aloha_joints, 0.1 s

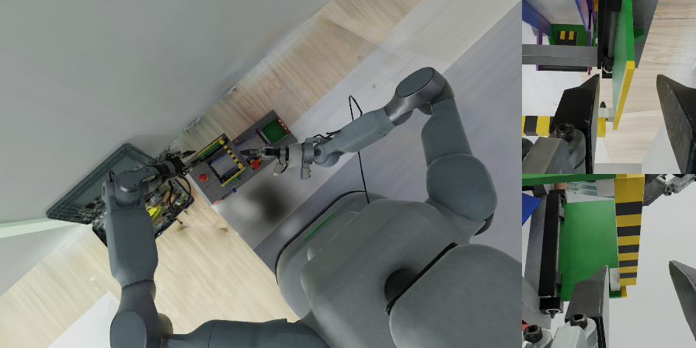R joints -17 46 -81 94 -28 -24 47, 433 22 308, 70 72 1, -1 0 100, 34. L joints -11 -42 64 -68 141 -2 -62, 537 152 315, -2 -65 -76, 100 -2 0, 29. Camera 294 68 1283, 4 -4 -100, -68 -74 0
[-0.199, -0.726, 1.125, -1.193, 2.456, -0.039, -1.075, 0.29, -0.295, 0.809, -1.422, 1.647, -0.493, -0.410, 0.816, 0.34]

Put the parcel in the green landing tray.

[-0.204, -0.680, 1.116, -1.223, 2.441, -0.063, -1.050, 0.40, -0.322, 0.744, -1.415, 1.688, -0.519, -0.396, 0.832, 0.35]
